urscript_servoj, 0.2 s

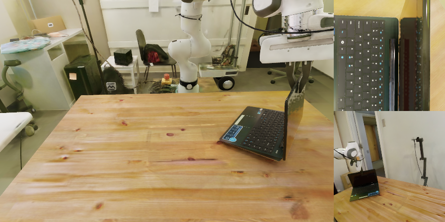R joints 2 7 20 -99 4 121 -74, 609 260 217, 19 20 -96, 63 73 27, 7. Camera 1103 -141 489, -82 -1 -57, 1 100 -3
servoj([0.0431, 0.1221, 0.3477, -1.7348, 0.0674, 2.1158, -1.2828])
rq_move(231)

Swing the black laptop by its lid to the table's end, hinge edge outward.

servoj([0.0593, 0.1396, 0.3798, -1.7111, 0.0789, 2.0562, -1.4178])
rq_move(255)
